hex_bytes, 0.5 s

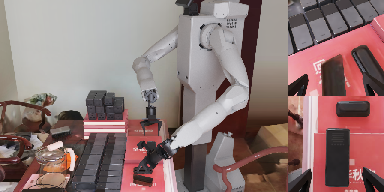R 43 802 1564, 2 89 -46, -100 2 -1, 72. L -10 859 1324, -63 71 31, 43 -1 90, 78. Camera 996, 0 34 94, 100 0 0

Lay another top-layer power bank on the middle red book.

6279B85617F07FC8002D78827E07688008048041D2
